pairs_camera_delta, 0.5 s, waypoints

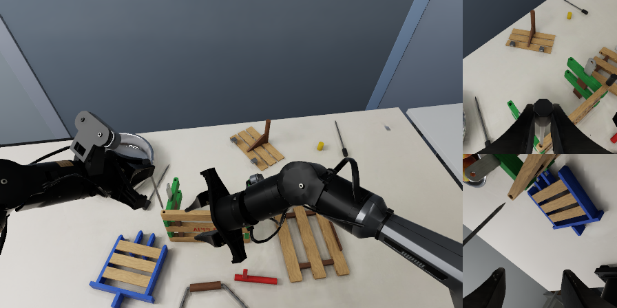R -64 126 559, -73 32 60, 34 94 -9, 43. L -157 25 542, 55 -10 83, 75 51 -43, 14. Camera 746, 0 -65 -76

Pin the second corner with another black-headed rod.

R: position x=+0 y=+0 z=+0 grip=+1 | L: position x=+1 y=+10 z=+14 rotation rx=+0.0 ry=+0.0 rz=+0.2 grip=-14
